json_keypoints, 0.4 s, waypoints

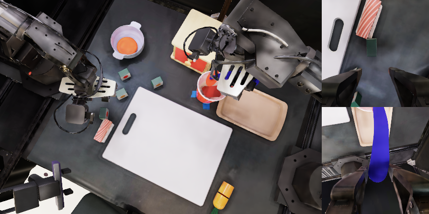R 119 -126 273, 12 -41 -90, 99 -5 16, 32. L -39 241 75, -15 -6 -99, -34 94 0, 45. Camera -118 -12 717, 21 10 -97, 42 -91 0
{"right": {"points": [104.6, -75.9, 381.1, 93.8, -124.3, 268.7, 145.2, -127.0, 277.0]}, "left": {"points": [-20.9, 247.7, 193.9, -49.8, 271.4, 75.3, -27.7, 210.4, 75.5]}}

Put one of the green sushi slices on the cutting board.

{"right": {"points": [88.6, -100.8, 384.7, 82.1, -144.7, 271.7, 118.6, -141.9, 274.5]}, "left": {"points": [-47.8, 235.0, 188.5, -77.2, 259.1, 70.0, -55.1, 196.5, 70.4]}}
